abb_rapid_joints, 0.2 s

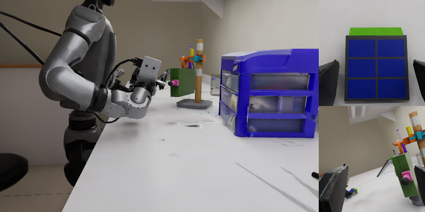R joints 12 -35 20 -14 62 -20 63, 172 -66 162, 35 83 44, 92 -23 -31, 65. L joints 40 38 42 16 -46 -1 -37, 98 449 21, 84 23 -49, 27 -96 1, 71. Camera 85 -795 208, 14 97 -21, 99 -14 0
T_ROB_R: MoveAbsJ [11.8,-34.8,19.7,-13.9,61.7,-20.0,62.8], vmax, fine, tool0;
T_ROB_R: g_MoveTo 64.9;
T_ROB_L: MoveAbsJ [40.3,38.0,42.3,16.3,-45.8,-1.0,-36.8], vmax, fine, tool0;
T_ROB_L: g_MoveTo 71.1;

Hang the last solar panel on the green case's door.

T_ROB_R: g_MoveTo 65.8;
T_ROB_L: MoveAbsJ [38.8,38.3,41.3,17.6,-44.7,-1.6,-36.7], vmax, fine, tool0;
T_ROB_L: g_MoveTo 71.9;
